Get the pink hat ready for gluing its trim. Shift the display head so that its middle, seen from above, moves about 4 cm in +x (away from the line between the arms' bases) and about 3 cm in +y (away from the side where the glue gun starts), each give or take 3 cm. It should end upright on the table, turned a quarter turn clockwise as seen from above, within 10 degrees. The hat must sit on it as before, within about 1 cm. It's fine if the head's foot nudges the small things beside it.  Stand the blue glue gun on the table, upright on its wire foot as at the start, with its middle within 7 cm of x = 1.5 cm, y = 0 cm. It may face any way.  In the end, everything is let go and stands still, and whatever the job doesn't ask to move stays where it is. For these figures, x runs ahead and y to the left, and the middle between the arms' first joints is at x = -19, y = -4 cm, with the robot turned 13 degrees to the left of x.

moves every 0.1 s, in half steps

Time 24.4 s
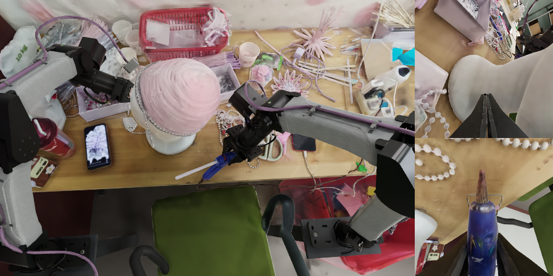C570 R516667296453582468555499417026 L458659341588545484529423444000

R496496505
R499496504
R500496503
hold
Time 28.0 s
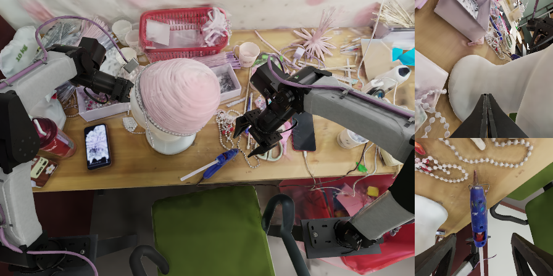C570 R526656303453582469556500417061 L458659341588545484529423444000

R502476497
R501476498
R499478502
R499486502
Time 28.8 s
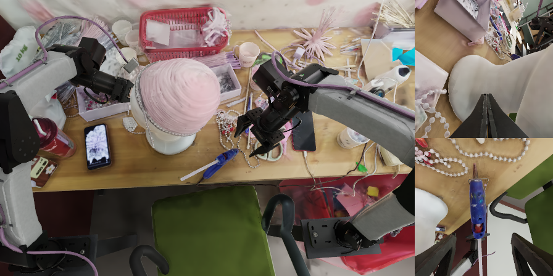C570 R526652302452582469556502417061 L458659341588545484529423444000

hold
hold
hold
hold
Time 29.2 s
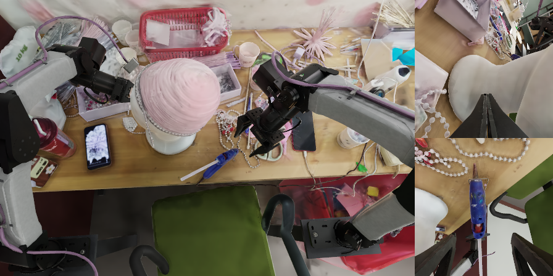C570 R526652302452582469556502417061 L458659341588545484529423444000

hold
hold
hold
hold
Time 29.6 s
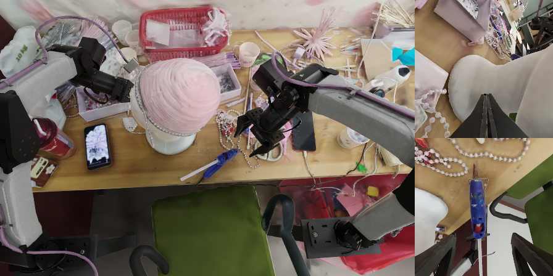C570 R526652302452582469556502417061 L458659341588545484529423444000

done
